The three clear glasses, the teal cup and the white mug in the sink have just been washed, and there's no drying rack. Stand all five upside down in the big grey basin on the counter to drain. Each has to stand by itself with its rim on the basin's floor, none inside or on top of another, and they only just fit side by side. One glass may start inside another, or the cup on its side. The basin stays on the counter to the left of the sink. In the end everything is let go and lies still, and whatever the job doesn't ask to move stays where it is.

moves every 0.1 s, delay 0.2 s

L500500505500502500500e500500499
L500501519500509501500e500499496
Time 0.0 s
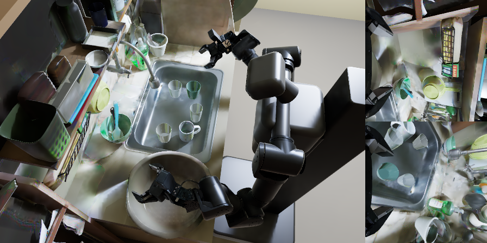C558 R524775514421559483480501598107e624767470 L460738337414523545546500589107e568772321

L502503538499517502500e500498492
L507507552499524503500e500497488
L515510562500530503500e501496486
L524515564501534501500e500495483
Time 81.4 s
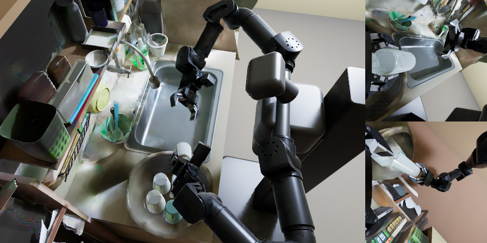C558 R501730395479500402432428514107e557696507 L503745357496573568587536467060e567688263

L504506482483494498490
L504506483483494498490
L505507484483494498490
L504508484483494498490e484505502
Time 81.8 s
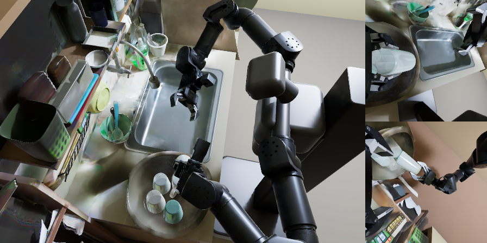C558 R501730395479500402432428514107e557696507 L505748348493588548592524468060e567686263

L504507484483494498490e479510503
L505508483483494497490
L505508485484494497490
L504505494491497498490
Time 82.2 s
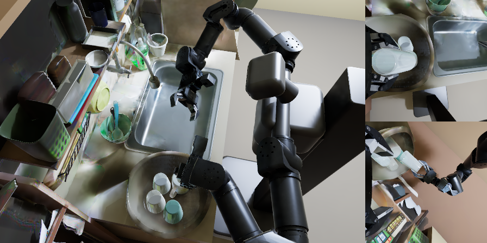C558 R501730395479500402432428514107e557696507 L506751340493597522596513473059e560691264

L505506497494498498490
L503505490491496498490
L505507492491496497490
L505507496494498497490
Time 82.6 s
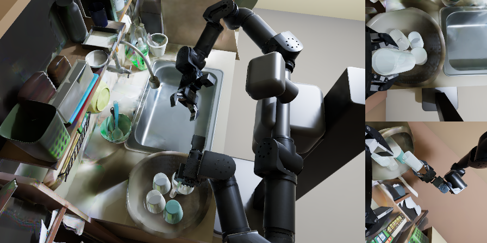C558 R501730395479500402432428514107e557696507 L507752335495600505597506478059e552701266

L504506497497499498490
L501503495498498500490
L501503493497498500490
L502503493497499499490
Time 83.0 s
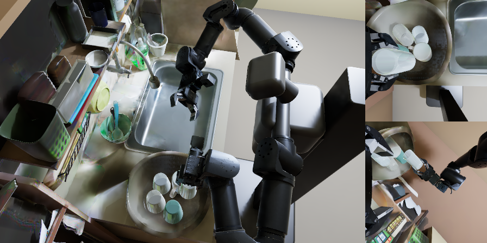C558 R501730395479500402432428514107e557696507 L508754333496600500598503480059e549706268

L502503494497499499490e501494499
L500501495
L499500498
L499499499
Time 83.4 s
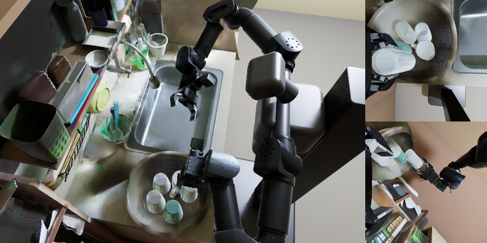C558 R501730395479500402432428514107e557696507 L509756331498600497598501480059e549706268

hold
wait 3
L500509500
L501518500
L504524500
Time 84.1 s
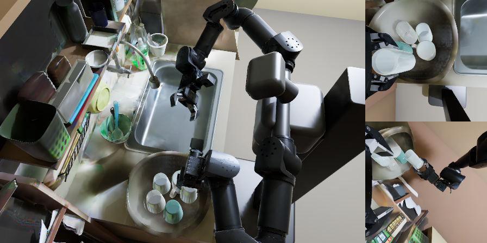C558 R501730395479500402432428514107e557696507 L508756331496600497598503481059e550705267

L504526500
L503528500
L503528500
L503528500
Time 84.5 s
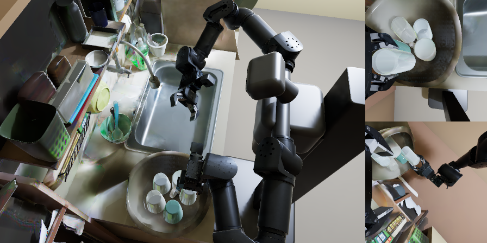C558 R501730395479500402432428514107e557696507 L508766331496600497598503481059e550708268

L503527500
L503517500
L503514500
L500515500
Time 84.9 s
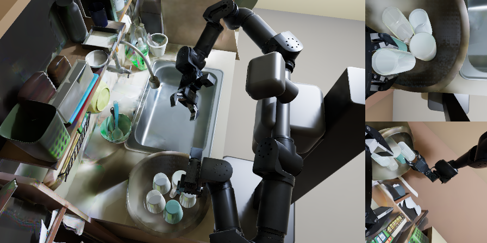C558 R501730395479500402432428514107e557696507 L509775331497600497598502481059e550711268

L502516500
L502512500
L501510500
L501508500
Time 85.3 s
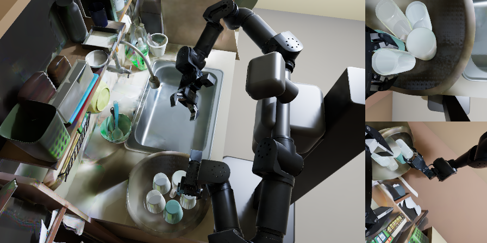C558 R501730395479500402432428514107e557696507 L509780331497600497598502481059e550712268

L501508501
L501508501
L501508500
L501507500
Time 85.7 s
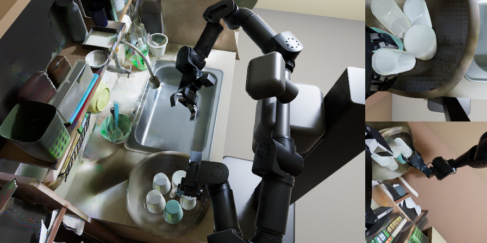C558 R501730395479500402432428514107e557696507 L509783331497600497598502481059e550714269

L502504500
L501502501
hold
hold
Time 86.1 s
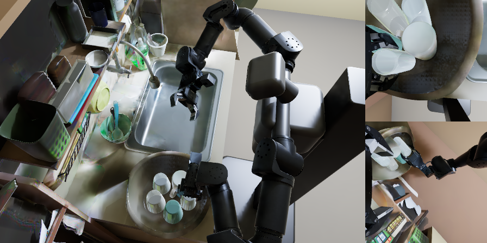C558 R501730395479500402432428514107e557696507 L509785331497600497598502481059e550714269

hold
L501500500501500499516
L501500500501500499516
L499499499500499500513
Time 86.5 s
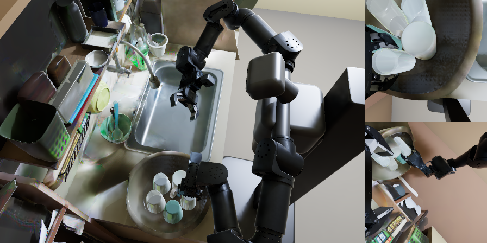C558 R501730395479500402432428514107e557696507 L509785331498600497598502481066e550714269

hold
hold
hold
hold
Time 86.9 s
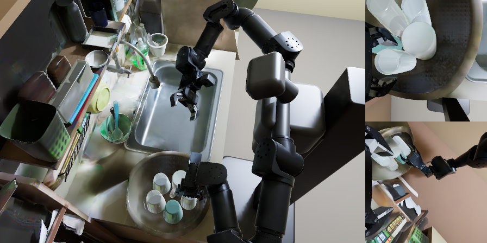C558 R501730395479500402432428514107e557696507 L509785331498600497598501481074e550714269

L499494500
L499488500
L499478500
L499471500
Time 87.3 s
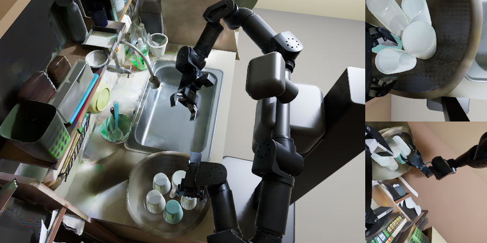C558 R501730395479500402432428514107e557696507 L510783331499600497598501481074e550713269

L498459500500500502532
L498451501500500502532
L496450501500500502523
L496452501500500502507
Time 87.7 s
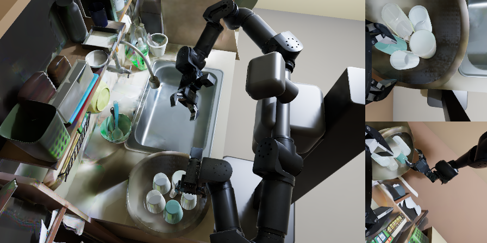C558 R501730395479500402432428514107e557696507 L510768331500600497598500481100e550709268

L496464501
L496475501
L498487501
L499495500
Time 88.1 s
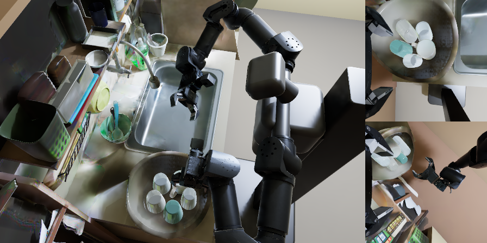C558 R501730395479500402432428514107e557696507 L510754331498600497598501482107e549705268

hold
hold
hold
hold
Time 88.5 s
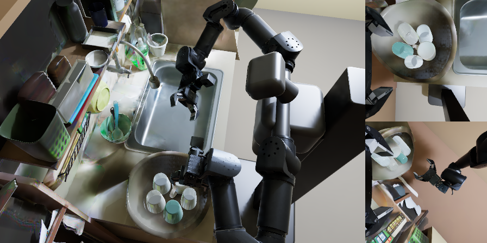C558 R501730395479500402432428514107e557696507 L509752331498600497598502481107e549704268

hold
hold
hold
hold
